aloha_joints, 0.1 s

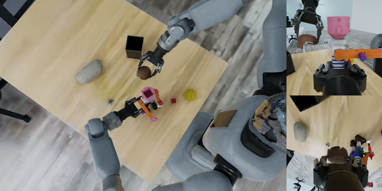R joints -124 -50 67 106 -115 2 26, 472 -52 216, 16 62 -77, -97 -6 -25, 67. L joints 5 -42 62 -74 -60 -21 73, 391 35 155, -34 -90 -27, -93 36 1, 38. Camera 251 250 1356, 14 -18 -97, -82 -57 -1
[0.087, -0.725, 1.074, -1.295, -1.052, -0.363, 1.275, 0.37, -2.161, -0.878, 1.166, 1.855, -2.002, 0.028, 0.454, 0.66]

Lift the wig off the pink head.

[0.087, -0.725, 1.074, -1.295, -1.052, -0.363, 1.275, 0.00, -2.250, -0.901, 1.147, 1.806, -2.078, -0.056, 0.427, 0.60]
